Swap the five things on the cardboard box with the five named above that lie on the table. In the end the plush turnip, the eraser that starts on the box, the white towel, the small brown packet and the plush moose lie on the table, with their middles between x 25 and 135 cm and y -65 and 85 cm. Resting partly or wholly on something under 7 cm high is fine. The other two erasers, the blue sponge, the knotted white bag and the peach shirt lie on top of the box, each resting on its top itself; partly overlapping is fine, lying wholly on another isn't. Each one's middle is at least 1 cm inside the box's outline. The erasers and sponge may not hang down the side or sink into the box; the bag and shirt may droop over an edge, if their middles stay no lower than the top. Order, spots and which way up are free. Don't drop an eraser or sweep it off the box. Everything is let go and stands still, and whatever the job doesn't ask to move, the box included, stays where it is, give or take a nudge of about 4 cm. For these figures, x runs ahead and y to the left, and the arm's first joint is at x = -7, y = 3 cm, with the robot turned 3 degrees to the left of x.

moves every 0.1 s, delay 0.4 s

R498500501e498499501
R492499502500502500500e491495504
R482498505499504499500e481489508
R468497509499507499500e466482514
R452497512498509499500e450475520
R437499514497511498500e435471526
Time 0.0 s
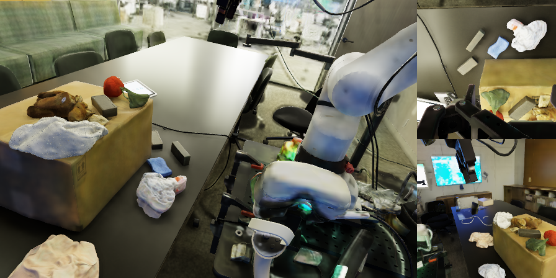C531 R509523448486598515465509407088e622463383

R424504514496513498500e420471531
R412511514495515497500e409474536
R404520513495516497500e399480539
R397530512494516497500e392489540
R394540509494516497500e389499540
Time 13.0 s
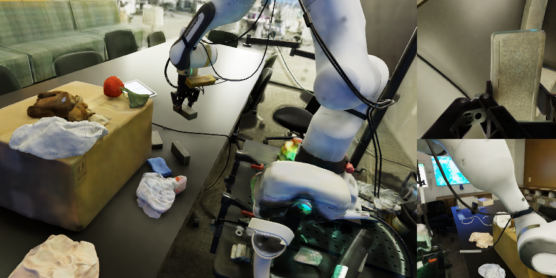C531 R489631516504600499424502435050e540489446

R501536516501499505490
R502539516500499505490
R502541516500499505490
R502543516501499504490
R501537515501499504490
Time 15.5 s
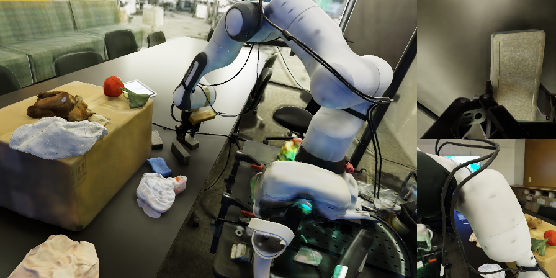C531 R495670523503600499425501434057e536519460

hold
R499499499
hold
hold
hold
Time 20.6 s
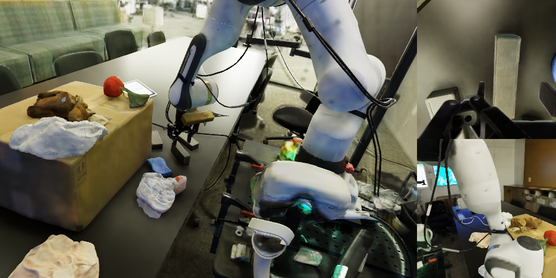C531 R490653488500600500416500445066e531494442

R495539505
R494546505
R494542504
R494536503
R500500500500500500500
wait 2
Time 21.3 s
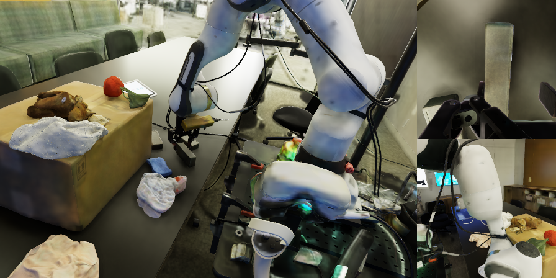C531 R491660489501600501416501445067e530498444

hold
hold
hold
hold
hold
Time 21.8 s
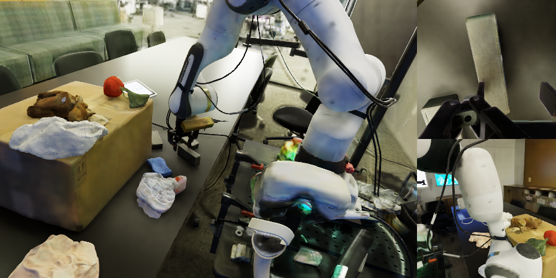C531 R491660489501600501416501445067e529499444

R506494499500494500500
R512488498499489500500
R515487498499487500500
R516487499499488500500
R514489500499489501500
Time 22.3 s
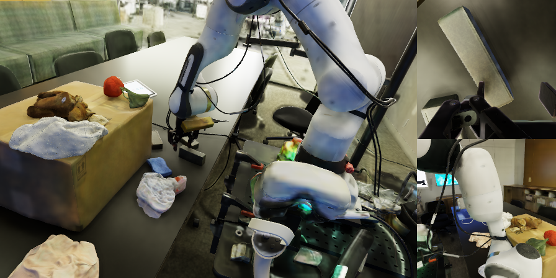C531 R491660489501600501416501445067e530499444

R512491500499490501500
R511493499499490502500
R509493498498491502500
R506494498498493502500
R503495499499494501500
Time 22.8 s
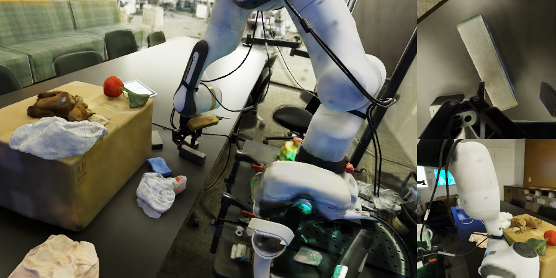C531 R496657488502600501423502437067e532496444

R500496500499495501500
R498497500499496501500
R498497500499496501500
R498497500499496501500
R499497500499497501500
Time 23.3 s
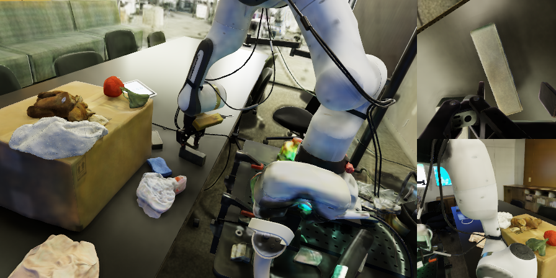C531 R499656488501600500426501433067e534494445

R500498501
hold
hold
hold
R500501498
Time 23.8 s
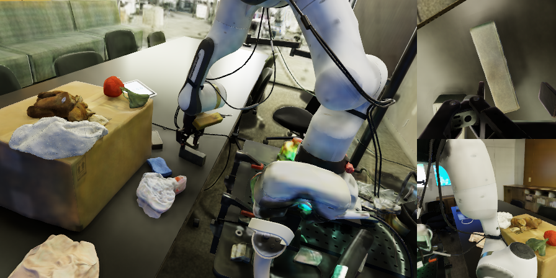C531 R498655488500600500428500431067e535494446

hold
hold
hold
hold
R504504501500493500500
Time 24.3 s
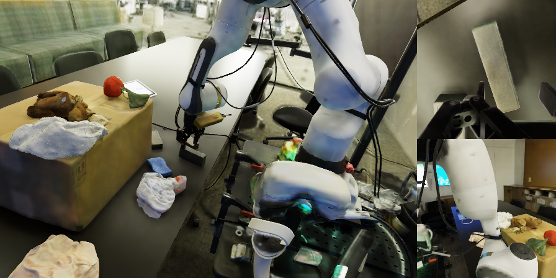C531 R498655488500600500428500430067e536493447

R507507501500485500500
R509511502500479500500
R510515503500476501500
R508525504500480501500
R505533504501484502500
R502535502501491502500
R499535501501495502500
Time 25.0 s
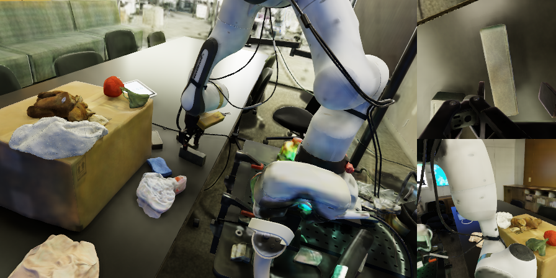C531 R501656487502600499441500419067e537494448

R495526503501497502500
R493518505
R493512507502499502460
R493508508502500502460
R494508507501500502460
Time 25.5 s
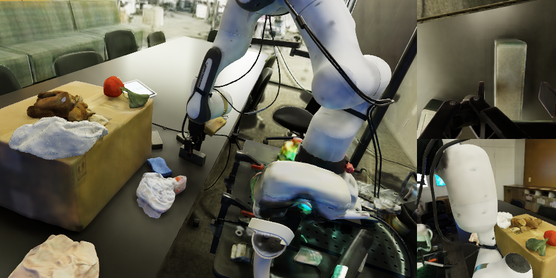C531 R505664486502600498452500412067e537499452

R496508505501500501460
R497507504501500501460
R499504502500500501464
R500503499500500500471
R500503499500500500472
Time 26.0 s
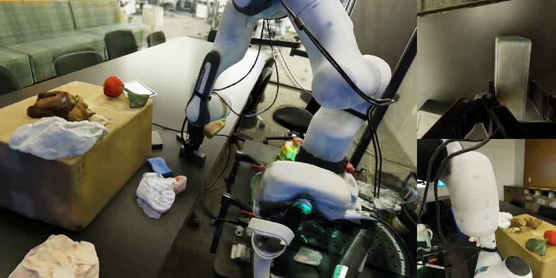C531 R503666487501600499453500412037e536501453

R500503499500500500472
R500503499
R500503499
R500503499
R500503499
R500495499
R500488499
R500473499
R500458499
R501446499
R505439496
R509449492
R511462490498500497490
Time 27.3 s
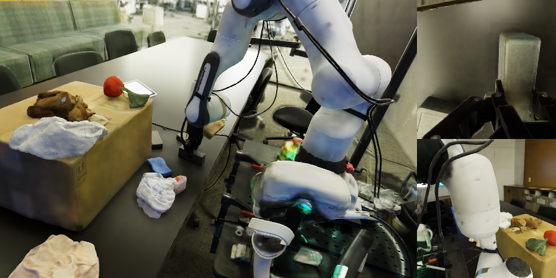C531 R501664489499600501453500412029e537499452

R512475488497500497490
R511483488497500497490
R510487490498500498490
R509487491
R507486493
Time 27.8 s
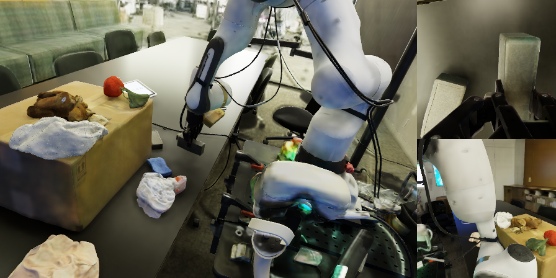C531 R500653490498600502453501412029e540492449

R505488496
R502491498
R501496499
hold
R499504500
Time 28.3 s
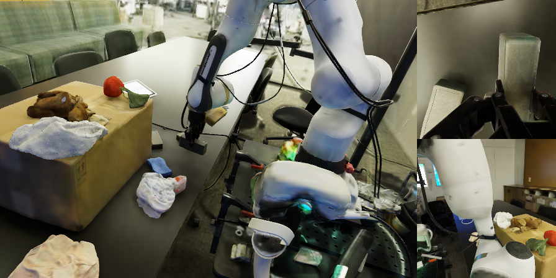C531 R503650488500600500453500412029e541489448

R499504501
R498504502
R498504502
R498504502
R498504502
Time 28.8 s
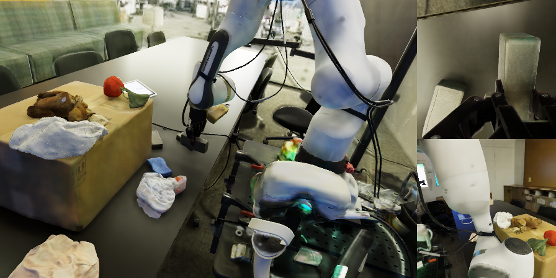C531 R503649487500600500453500412029e542487447

R498504502
R497503503
R497502503
R497501503
R498501502
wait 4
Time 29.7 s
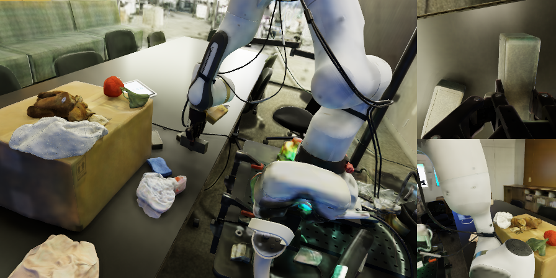C531 R503650488500600500453500412029e542488447

R494481497
R488462494
R482441491
R480424487
R482415482
R485412478498501497490
R487414475498501497490
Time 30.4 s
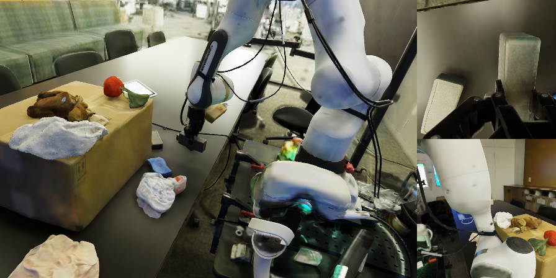C531 R497643489498600501454500411029e544483444

R487416474498501497490
R487418474498501498490
R486420474498502498490
R483421474498502499490
R480422474497502499490
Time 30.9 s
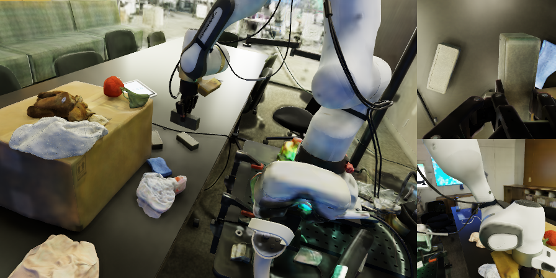C531 R489617487499600501455501411029e551470432

R470428470497502499490
R462433467497502499490
R457450466496502499490
R455465466496502499490
R456477468496502499490
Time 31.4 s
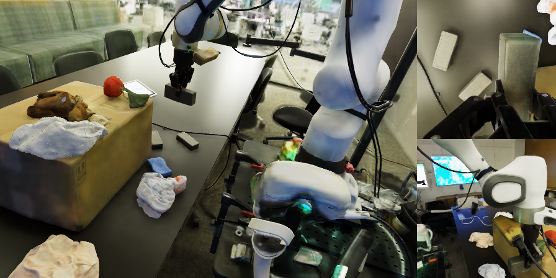C531 R479587481500600503456503410029e559461419

R469488475496502499490
R467495477496502499490
R464498477496501498490
R458499474496501498490
R465499478497501498490
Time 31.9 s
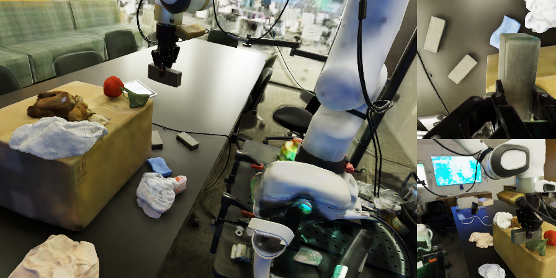C531 R465574473499600503456502410029e559460415

R464500478497501498490
R463500478498501497490
R458500476498501497490
R466500480498501497490
R465506479498500497490
